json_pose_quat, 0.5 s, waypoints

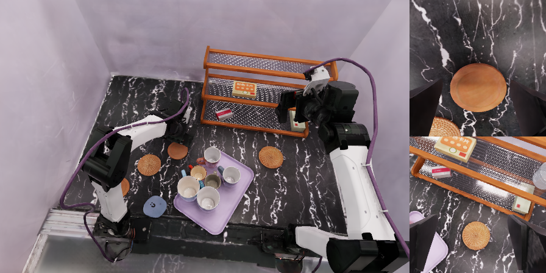R 379 -244 323, 84 29 -46, 32 -95 0, 90. L 372 148 43, 41 -12 -91, -26 -97 1, 90. Camera -93 7 893, 50 3 -86, 9 -100 1
{"right": {"position": [0.379, -0.244, 0.323], "rotation": [0.085, -0.842, -0.138, -0.514], "gripper": 0.090}, "left": {"position": [0.372, 0.148, 0.043], "rotation": [0.032, 0.968, -0.128, 0.215], "gripper": 0.090}}

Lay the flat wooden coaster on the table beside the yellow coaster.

{"right": {"position": [0.380, -0.244, 0.323]}, "left": {"position": [0.371, 0.144, 0.021], "rotation": [0.027, 0.967, -0.125, 0.220]}}
